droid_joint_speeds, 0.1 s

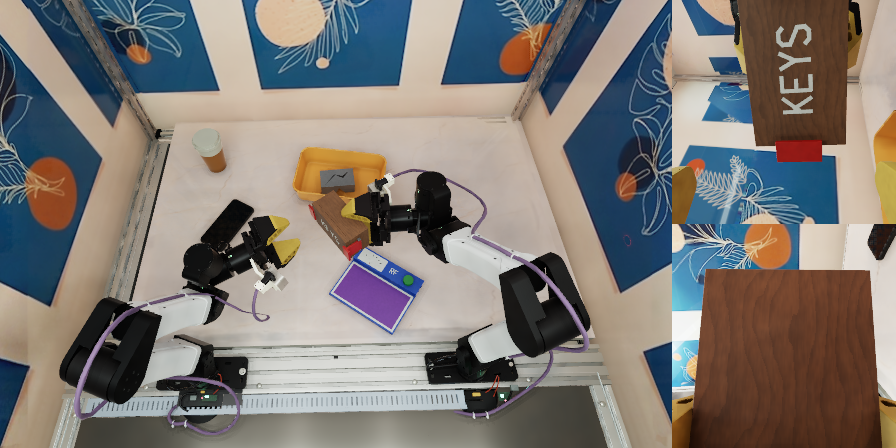R joints 23 82 41 28 -67 78, 261 -37 229, 0 100 -9, -2 -9 -100, 72. L joints -21 71 11 71 45 82, 239 93 223, 40 -90 14, 6 -13 -99, 93. Camera -172 -12 961, 51 0 -86, -2 -100 -2

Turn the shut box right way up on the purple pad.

[0.00, -0.01, 0.00, 0.00, 0.00, 0.00, 0.34, -0.08, 0.11, 0.14, -0.07, 0.07, 0.02, 0.00]
